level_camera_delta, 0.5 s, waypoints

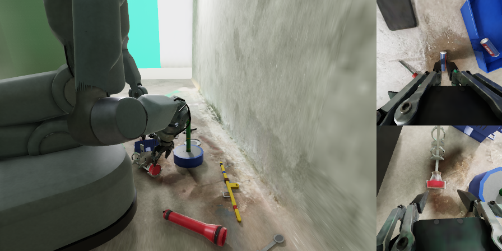R -126 478 787, -24 92 31, 62 -10 78, 73. L -283 542 1157, 1 100 0, -15 0 -99, 13. Camera 558, 0 36 93, 100 0 0

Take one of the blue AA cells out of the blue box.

R487502489496511511501 L500500500500500500487
